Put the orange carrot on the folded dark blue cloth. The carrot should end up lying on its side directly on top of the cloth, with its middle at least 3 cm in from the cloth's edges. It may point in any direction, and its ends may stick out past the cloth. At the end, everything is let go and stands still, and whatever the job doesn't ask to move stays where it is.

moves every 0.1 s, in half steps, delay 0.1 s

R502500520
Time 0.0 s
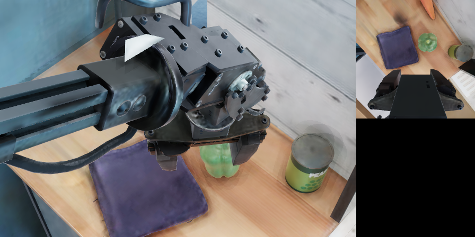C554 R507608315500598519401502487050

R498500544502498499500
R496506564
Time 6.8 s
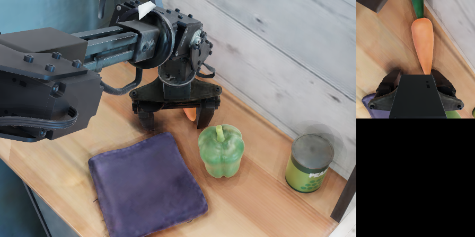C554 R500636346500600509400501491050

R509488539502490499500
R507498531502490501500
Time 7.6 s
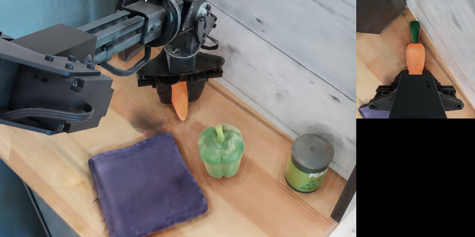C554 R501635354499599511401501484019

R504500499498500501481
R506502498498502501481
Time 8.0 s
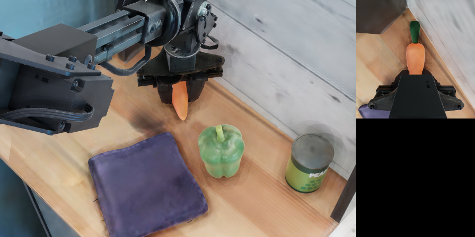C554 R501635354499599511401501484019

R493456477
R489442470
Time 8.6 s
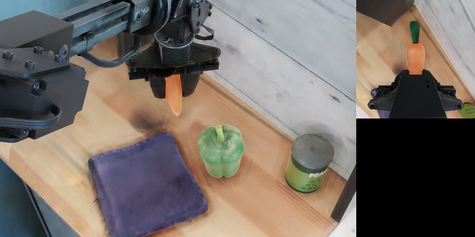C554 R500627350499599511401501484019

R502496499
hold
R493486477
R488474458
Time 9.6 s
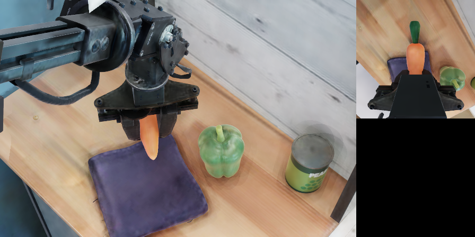C554 R493622329499600508402500482019

R500518437
R503532447
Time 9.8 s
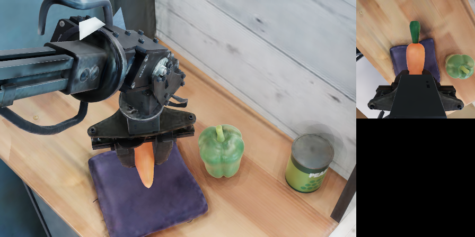C554 R492623322499600509402501482019

R502538464
R505534480
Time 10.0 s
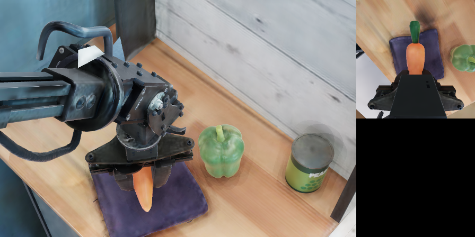C554 R492627318499600509402501483019

R505530494
R503528495
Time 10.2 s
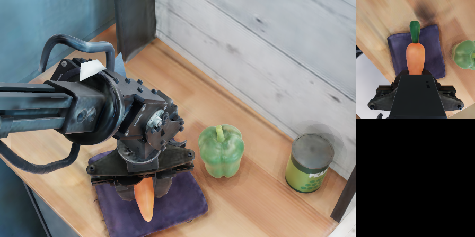C554 R492629318500599511402502483019

R503522497
R504516499
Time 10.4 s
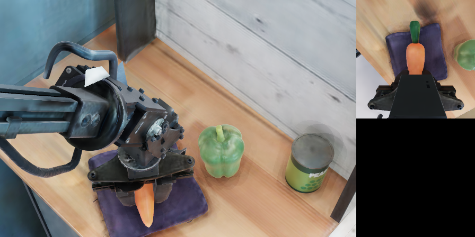C554 R492631318500599510402501483019

R504510499501500502532
R504508499501500502532
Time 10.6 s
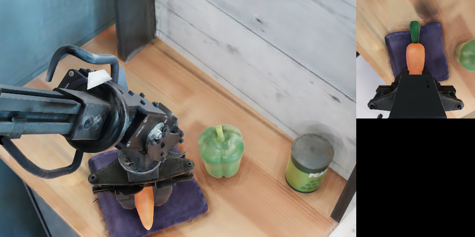C554 R492632318499599510402501482025

R506504498500502500525
R505504496498502501506
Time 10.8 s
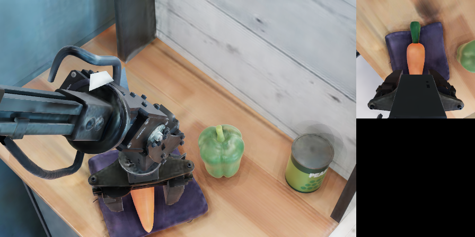C554 R492632318499599510402500482049

R505490496
R505476496
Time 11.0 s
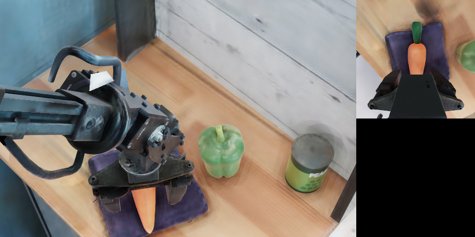C554 R492632317498600509402500482049

R504450493
R505428490
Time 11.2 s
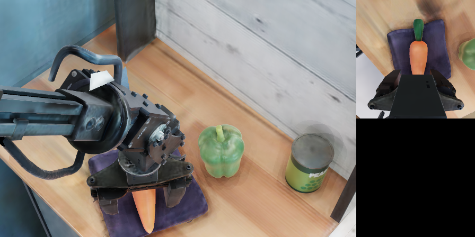C554 R491629316496600508402497482049

R504422486
R504426484505502496500
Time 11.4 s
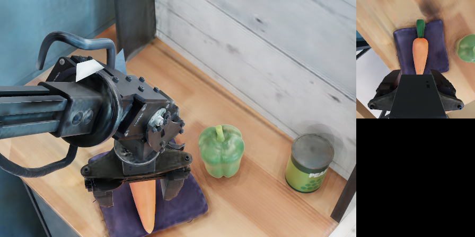C554 R491621315496600508402497482049

R504454493505502496500
R505482496
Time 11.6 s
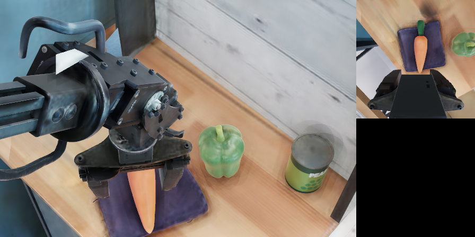C554 R491616314497599511402499483049

R506496498
R506498498
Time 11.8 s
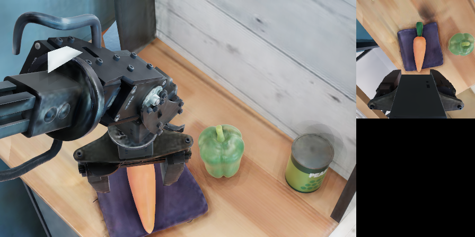C554 R491616314497599511402499483049

R503498497
R503500497
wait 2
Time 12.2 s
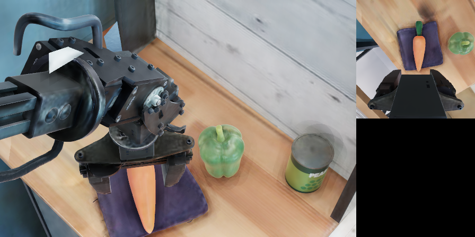C554 R492616314497599511401499483049

hold
hold
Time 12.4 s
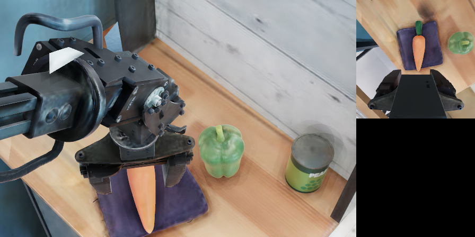C554 R492616314497599511401499483049

hold
hold
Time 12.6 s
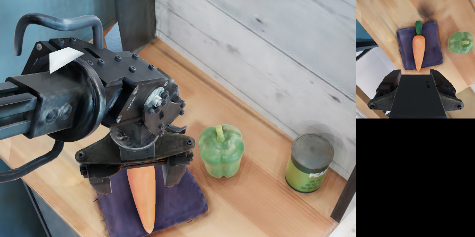C554 R492616314497599511401499483049

hold
hold
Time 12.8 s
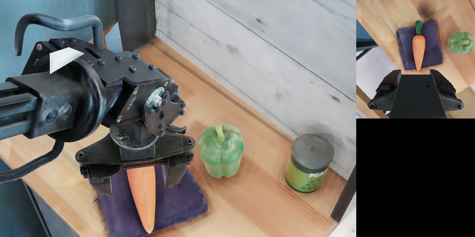C554 R492616314497599511401499483049

hold
hold
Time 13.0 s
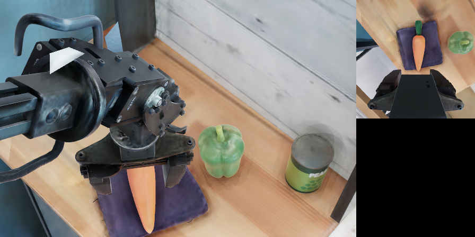C554 R492616314497599511401499483049

hold
hold
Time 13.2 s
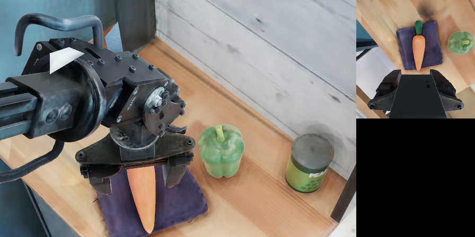C554 R492616314497599511401499483049

done
